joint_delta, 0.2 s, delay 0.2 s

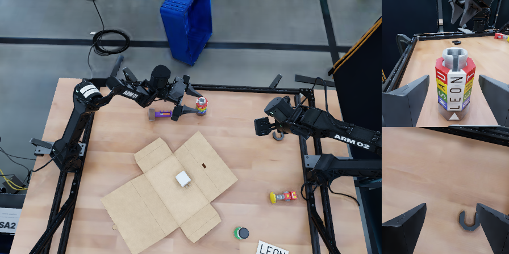R joints -32 66 41 -43 18 38, 182 -289 100, 45 11 -88, 24 -97 0, 61. L joints 45 132 67 45 53 16, 265 -6 64, -17 -96 -21, -98 17 -1, 61. Camera -224 7 992, 38 1 -92, 5 -100 1

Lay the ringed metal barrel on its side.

R484457383578511517501 L486515520505486486501
